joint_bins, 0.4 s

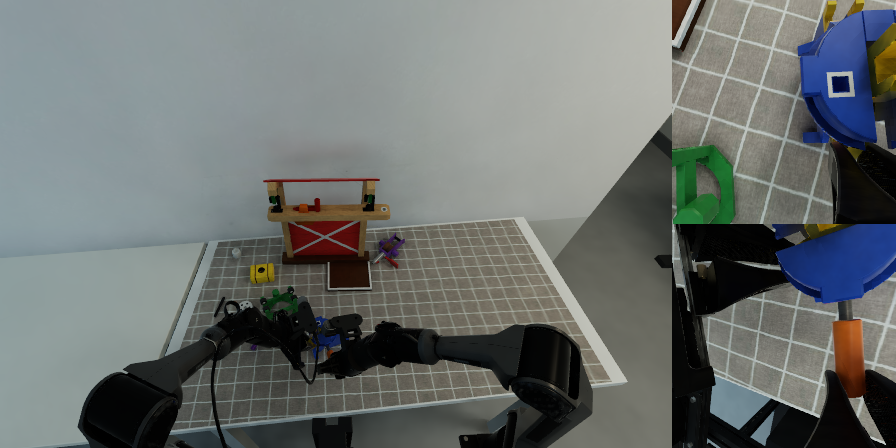R joints 61 98 -52 8 24 42, 181 28 74, 15 37 -92, 27 -91 -33, 16. L joints -24 88 -41 -40 33 74, 251 99 54, 16 -46 -87, -95 -31 -1, 12. Camera -101 43 889, 67 -4 -75, -6 -100 0

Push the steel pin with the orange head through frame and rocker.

124 133 121 132 131 121 0 128 128 128 128 129 128 0
